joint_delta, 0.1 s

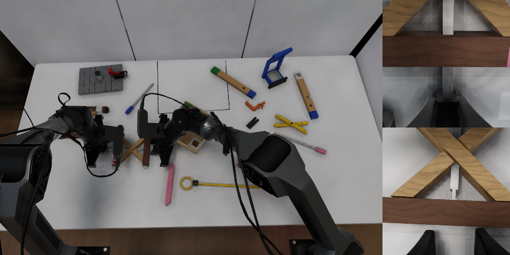R joints 44 138 -102 32 39 -70, 331 131 20, -1 51 -86, 100 3 0, 29. L joints -2 113 -61 1 40 89, 335 296 14, 0 1 -100, -100 4 0, 14. Camera 1 4 861, 43 1 -90, -3 -100 -2

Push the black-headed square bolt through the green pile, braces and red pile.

R504499504501495501501 L474498508500484482486
